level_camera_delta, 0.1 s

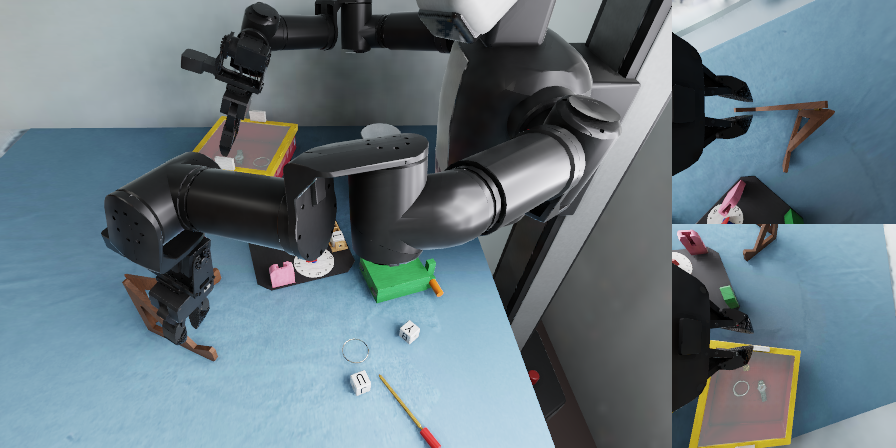R -271 573 882, -34 94 1, 6 1 100, 23. L -263 649 414, -19 98 10, 48 0 88, 24. Camera 724, 0 68 73, 100 0 0

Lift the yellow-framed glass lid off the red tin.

R498507508501506500501 L500500500500500500501
